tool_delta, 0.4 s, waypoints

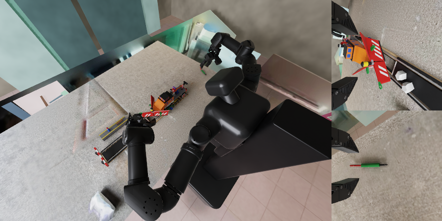R 397 924 1106, -10 97 24, -91 0 -41, 61. L -128 777 420, 26 70 66, -93 0 37, 93. Camera 996, -1 85 52, 100 1 0

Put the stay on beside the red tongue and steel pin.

R500500555499501499478 L500500500500500500499
